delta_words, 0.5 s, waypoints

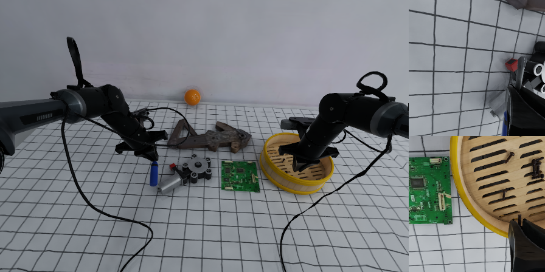R 286 418 336, 3 100 8, 100 -3 -5, 6. L -133 423 367, 32 94 13, 94 -33 10, 5. Camera 512, 3 68 74, 100 -4 0

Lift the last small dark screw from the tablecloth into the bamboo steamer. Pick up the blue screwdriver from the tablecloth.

R right 27 down 46 away 29 tipaway 3 cw 8 tipleft 3 close 6 L right 128 up 26 near 29 tipnear 8 ccw 22 tipright 25 close 5
